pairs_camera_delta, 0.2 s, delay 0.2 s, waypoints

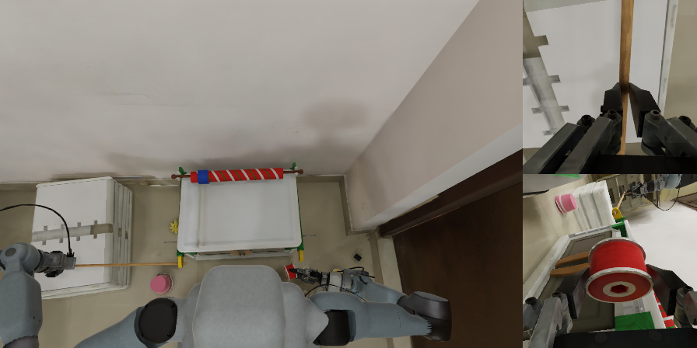R 122 413 1234, -98 -17 10, 1 -54 -84, 61. L -758 361 1153, -11 36 93, 4 93 -36, 10. Camera 1568, 2 -37 -93

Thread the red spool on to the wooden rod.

R: position x=-9 y=-21 z=+7 rotation rx=-6.1 ry=+5.6 rz=+6.8 grip=-40 | L: position x=+50 y=+12 z=+17 rotation rx=+6.0 ry=+1.5 rz=+0.0 grip=-10
